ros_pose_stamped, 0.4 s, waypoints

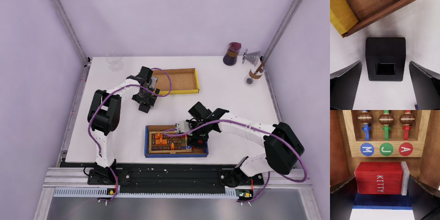R 167 -107 52, -3 39 -92, 100 1 -2, 76. L 399 156 21, 33 -13 -94, -39 -92 -1, 77. Camera -179 25 966, 49 2 -87, 1 -100 -2
right_pose: {position: {x: 0.1672, y: -0.1074, z: 0.0525}, orientation: {x: -0.689, y: -0.696, z: -0.133, w: 0.152}}
right_gripper: {position: 0.0764}
left_pose: {position: {x: 0.3993, y: 0.1556, z: 0.0212}, orientation: {x: 0.965, y: -0.194, z: 0.176, w: 0.032}}
left_gripper: {position: 0.0775}

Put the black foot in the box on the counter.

right_pose: {position: {x: 0.1694, y: -0.1049, z: 0.0374}, orientation: {x: -0.685, y: -0.699, z: -0.133, w: 0.156}}
right_gripper: {position: 0.0360}
left_pose: {position: {x: 0.3992, y: 0.1553, z: 0.0212}, orientation: {x: 0.965, y: -0.194, z: 0.176, w: 0.032}}
left_gripper: {position: 0.0522}
